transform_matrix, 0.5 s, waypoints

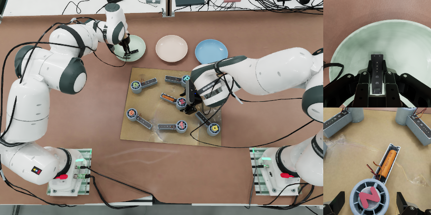R 311 -56 38, 2 62 -79, 100 -3 0, 88. L 665 261 16, 1 0 -100, 94 33 0, 20. Camera -68 26 1037, 34 2 -94, -1 -100 -3
right matrix: 0.024 0.999 0.022 0.311 0.788 -0.032 0.615 -0.056 0.616 0.003 -0.788 0.038; gripper: 0.088
left matrix: -0.333 0.943 0.005 0.665 0.943 0.333 0.000 0.261 -0.001 0.005 -1.000 0.016; gripper: 0.020

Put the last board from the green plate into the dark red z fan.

right matrix: 0.019 1.000 0.018 0.310 0.787 -0.026 0.616 -0.057 0.616 0.003 -0.788 0.040; gripper: 0.048
left matrix: -0.314 0.949 -0.003 0.652 0.949 0.314 0.006 0.257 0.007 0.000 -1.000 0.050; gripper: 0.000
